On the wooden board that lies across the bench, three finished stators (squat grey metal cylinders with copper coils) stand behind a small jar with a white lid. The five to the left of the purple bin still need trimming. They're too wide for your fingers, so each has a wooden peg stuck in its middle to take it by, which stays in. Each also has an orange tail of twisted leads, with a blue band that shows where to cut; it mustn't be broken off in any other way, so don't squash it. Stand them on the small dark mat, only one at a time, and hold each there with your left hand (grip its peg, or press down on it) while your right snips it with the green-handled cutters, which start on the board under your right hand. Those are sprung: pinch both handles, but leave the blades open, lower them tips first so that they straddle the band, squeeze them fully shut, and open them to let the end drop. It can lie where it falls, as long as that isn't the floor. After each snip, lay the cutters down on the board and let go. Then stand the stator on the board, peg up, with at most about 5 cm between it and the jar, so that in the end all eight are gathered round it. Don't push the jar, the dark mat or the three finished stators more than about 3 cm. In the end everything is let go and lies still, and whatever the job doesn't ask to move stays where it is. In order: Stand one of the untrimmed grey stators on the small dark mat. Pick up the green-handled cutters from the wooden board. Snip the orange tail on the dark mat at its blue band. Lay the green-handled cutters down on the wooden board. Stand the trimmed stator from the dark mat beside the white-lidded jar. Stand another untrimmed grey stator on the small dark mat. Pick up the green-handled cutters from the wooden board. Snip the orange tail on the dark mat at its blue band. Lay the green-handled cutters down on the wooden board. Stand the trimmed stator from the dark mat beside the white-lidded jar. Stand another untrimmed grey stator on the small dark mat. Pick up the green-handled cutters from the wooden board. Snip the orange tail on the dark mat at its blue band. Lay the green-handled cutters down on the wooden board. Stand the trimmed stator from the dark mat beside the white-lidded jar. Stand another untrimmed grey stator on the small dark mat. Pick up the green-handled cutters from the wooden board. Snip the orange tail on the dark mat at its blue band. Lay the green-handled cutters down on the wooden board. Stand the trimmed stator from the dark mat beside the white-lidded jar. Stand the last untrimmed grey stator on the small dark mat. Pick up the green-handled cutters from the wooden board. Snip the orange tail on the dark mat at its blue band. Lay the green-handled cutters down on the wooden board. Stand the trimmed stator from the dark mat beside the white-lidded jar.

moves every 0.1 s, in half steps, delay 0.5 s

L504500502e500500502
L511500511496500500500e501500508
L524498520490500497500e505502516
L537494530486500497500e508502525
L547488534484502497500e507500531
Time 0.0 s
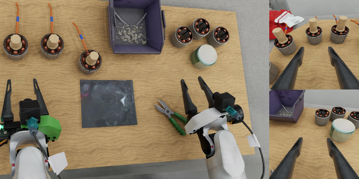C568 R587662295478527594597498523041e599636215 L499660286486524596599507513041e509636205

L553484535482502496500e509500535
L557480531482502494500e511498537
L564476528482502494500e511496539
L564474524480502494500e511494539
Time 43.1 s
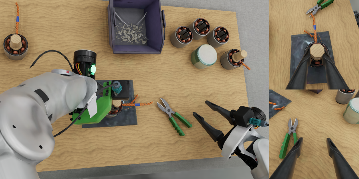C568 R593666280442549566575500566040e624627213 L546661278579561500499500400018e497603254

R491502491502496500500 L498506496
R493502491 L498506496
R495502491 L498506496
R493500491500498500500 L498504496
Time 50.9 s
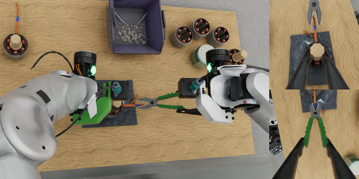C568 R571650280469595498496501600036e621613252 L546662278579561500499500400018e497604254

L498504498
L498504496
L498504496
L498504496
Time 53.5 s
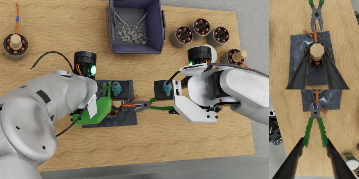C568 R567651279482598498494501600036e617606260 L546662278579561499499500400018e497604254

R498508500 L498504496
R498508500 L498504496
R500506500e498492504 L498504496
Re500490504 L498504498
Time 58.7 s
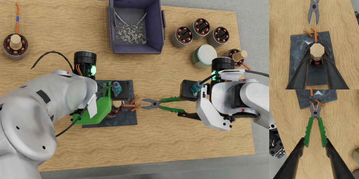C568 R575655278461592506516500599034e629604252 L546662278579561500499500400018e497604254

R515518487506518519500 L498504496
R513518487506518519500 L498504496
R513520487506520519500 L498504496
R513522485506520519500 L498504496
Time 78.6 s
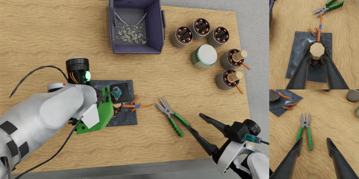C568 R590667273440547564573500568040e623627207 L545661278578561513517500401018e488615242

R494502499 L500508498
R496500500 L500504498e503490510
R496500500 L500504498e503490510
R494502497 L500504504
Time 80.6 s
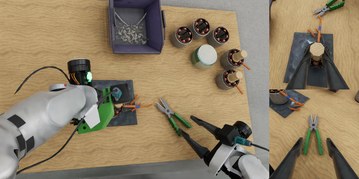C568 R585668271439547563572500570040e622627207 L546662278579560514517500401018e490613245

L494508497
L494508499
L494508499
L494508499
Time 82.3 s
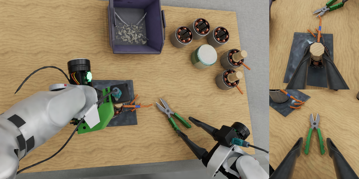C568 R585670271439547563572500570040e621628208 L546662278579560513517500401018e490613245

R500506498 L494508499
R500504498 L494508499
L494508499
R500500500500498502495 L494508499
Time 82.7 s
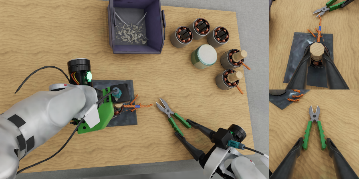C568 R586674270439548563572500570040e621628208 L546662278579560513517500401018e490613245

R500500500500498502495 L494508499
R500500500502498500495 L494508499
R500500500500500500495 L494508499
R500500500500500500495 L494508499
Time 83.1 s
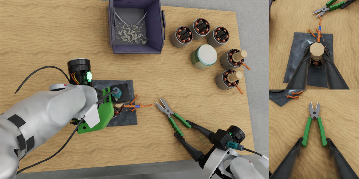C568 R586675270439547563572500570040e620629209 L546662278579560513517500401018e490613245

R500500500500500500495 L494508499
R500490500500500500508 L494508499
R500478500 L494508499
R502474498 L494508499
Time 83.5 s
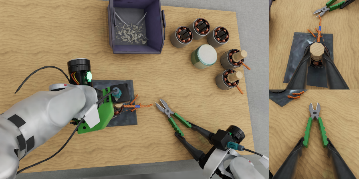C568 R586675269438547563571500570036e620629209 L546662278579560513517500401018e490613245

R502474498 L494508499
R500474500500496500500 L494508499
R500474502500494500500 L494508497
R498474504500488500500 L494508499
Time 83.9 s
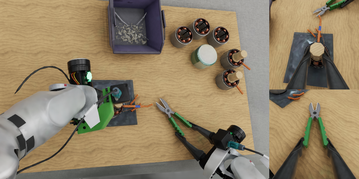C568 R586673270438547563571500570036e621628208 L546662278579560513517500401018e490613245

R496474504500484500500 L494508499
R489476505500480498500 L494508499
R482480504496476496500 L494508499
R479482506493474489500 L494508499
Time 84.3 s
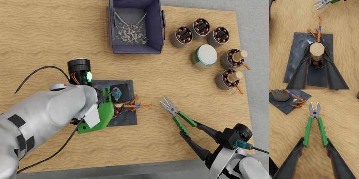C568 R586668270437547562570500571036e623626207 L546662278579560513517500401018e490613245

R479484510491472483500e526486549 L494508499
R479484510492472481500e527482557 L494508499
R483482512492474479500 L494508499
R483482512492474479500 L494508499
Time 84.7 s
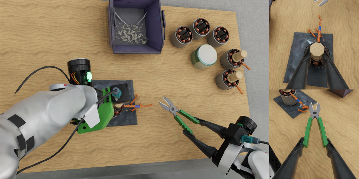C568 R584663270429550550558501581036e627624211 L546662278579560513517500401018e490613245

R483482512494476479500 L494508499
R483482512496478480500e505484555 L494508499
R483482512496478480500e503480558 L494508499
R485482515496478476500 L494508499
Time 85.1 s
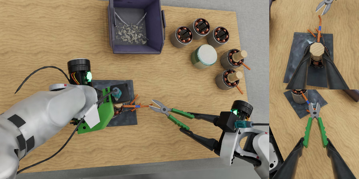C568 R580660271429561534543501590036e630622219 L546662278579560513517500401018e490613245

R483480514496478478500 L494508499
R481480512498478478500 L494508499
R485482513498480476500 L494508499
R485480515498480474500e481478555 L494508499
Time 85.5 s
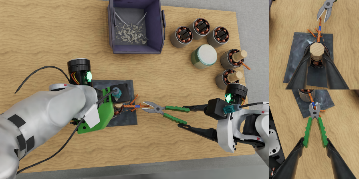C568 R577657274435574518528501596036e630621229 L546662278579560513517500401018e490613245

R485480515498480474500e481472556 L494508497
R487480513501484472500 L494508499
R483480511503486470500 L496508500
R479480506503492470500 L494508499
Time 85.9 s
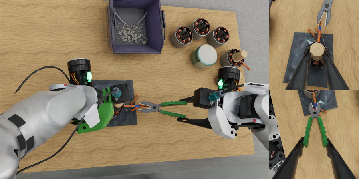C568 R574654276450586505511501599036e627618241 L546662278579560513517500401018e490613245

R478482502501498470500e466472543 L494508497
R486490499499500484500e483474529 L494508497
R498494504 L494508499
L494508499
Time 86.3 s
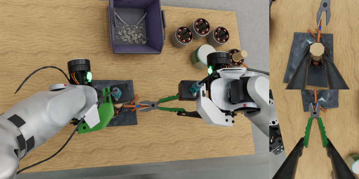C568 R571650279470595499498500600036e622614251 L546662278579560513517500401018e490613245

L494508499
L494508499
L494508499
L494508499
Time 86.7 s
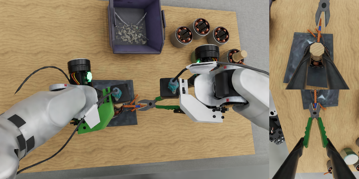C568 R568648279482598499498500600036e617611257 L546662278579560514517500401018e490613245

L494508499
L494508499
L494508499
L494508499
L494508499
L494508499
R500504500 L494508499
R498508500 L494508499
R498510500 L494508499
R498510500e501482510 L494508499
R498510500e503476512 L494508499
R502506504 L494508499
R500506500 L494508499
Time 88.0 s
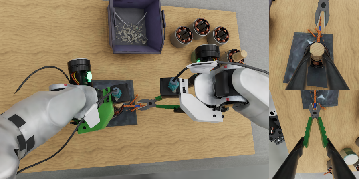C568 R568648279482598499498500600036e617611257 L546662278579560513517500401018e490613245

R498506500 L494508499
R498506500e499486508 L494508499
R498506500e499482510 L494508499
R502504502 L494508499
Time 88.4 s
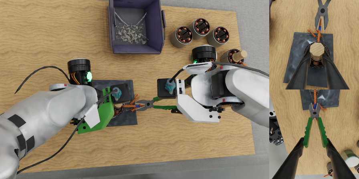C568 R568650279482598499498501600036e617608258 L546662278579560513517500401018e490613245

R500506500 L494508497
R498506500 L494508497
R498506500 L494508499
R498508500 L494508499
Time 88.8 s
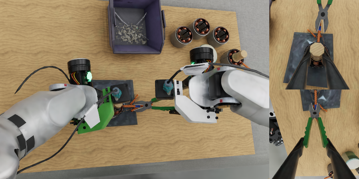C568 R568651279482598499497501600036e617607259 L546663278579560513517500401018e490613245

R498508498 L494508499
R498506498e497490506 L494508499
R498506498e497488508 L494508499
L494508499
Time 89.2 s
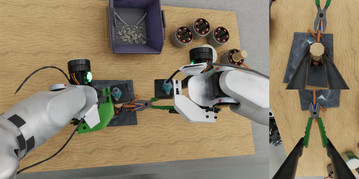C568 R568652279482598499498500600036e617606259 L546662278579560514517500401018e490613245

L494508499
L494508499
L494508499
L494508499
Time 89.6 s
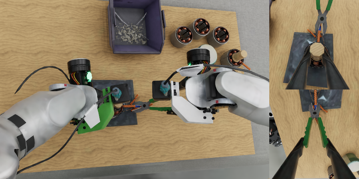C568 R567654279482598499497501600036e617606260 L546663278579560513517500401018e490613245

L494508499
L494508499
L494508499
L494508499
L494508499
L494508499
L494508499
L494508499
R500500500500500500490 L494508499
L494508499
R500500500500500500467 L494508499
R500500500500500500470 L494508499
R500500500500500500483 L494508499
R500500500500500500487 L494508499
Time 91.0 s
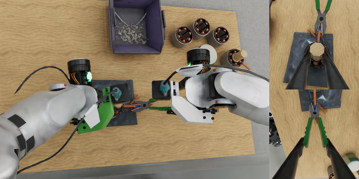C568 R567654279482598499498501600035e616605260 L546663278579560513517500401018e490613245

R500500500500500500487 L494508499
R500500500500500500487 L494508499
L494508499
L494508499
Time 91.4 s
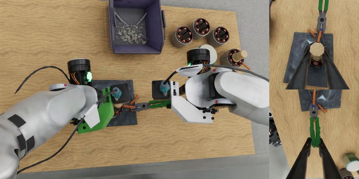C568 R567654279482598499498500600014e616605260 L546663278579560513517500401018e490613245

L494508499
L494508497
L494508499
L494508499
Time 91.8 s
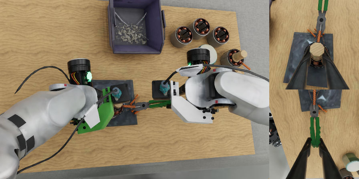C568 R567654279482598499498500600014e616605260 L546663278579560513517500401018e490613245

L494508499
L494508499
L494508499
L494506499
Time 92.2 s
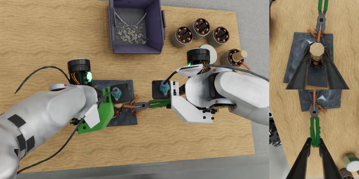C568 R567654279482598499498500600014e617605260 L546663278579560513517500401018e490613245

L494506499
L494508497
L494508499
R502498500500500500517 L496508500
R504494500500500500517 L494508499
R504494500500498500511 L494506499
R502496500 L494506499
R512496499501506506500 L494508499
R520496498501514514500 L494508499
R524504496501516516500 L494506499
R525508494501516516500 L494506499
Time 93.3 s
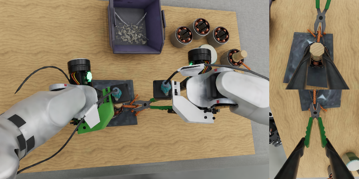C568 R568653279482598499497500600033e618605260 L546663278579560513517500401018e490613245

R525512492500516518500 L494508499
R523512494502516518500 L494508499
R521514492502518518500 L494506499
R521514492502518518500 L494506499e501492508
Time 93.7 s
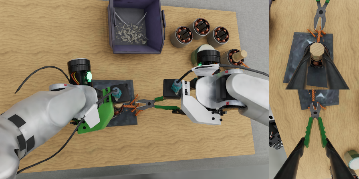C568 R570653279476597501503500600033e621605257 L546663278579560513517500401018e490613245

R521516490502518518500 L496508500e503492508
R519516490504518518500 L496508500
R517516488504518518500 L494506499
R515516487506520519500 L494508497
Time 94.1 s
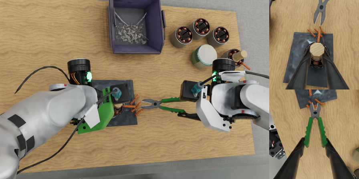C568 R575655278463593506515500599033e628605252 L546663278579560513517500401018e490613245

R515518487506520519500 L494508497
R513520487506518519500 L494508499
R513522487508518519500 L494508499
R513522487508518519500 L494508499
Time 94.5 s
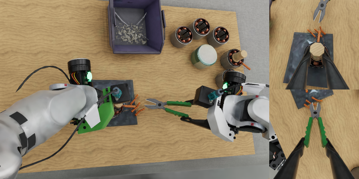C568 R579658276451586515529500596033e633605246 L546663278579560513517500401018e490612246

R513522487507520517500 L494506499
R511524487509520517500 L494506499
R507524487509518515500 L494508497
R505524486509518515500 L494508497
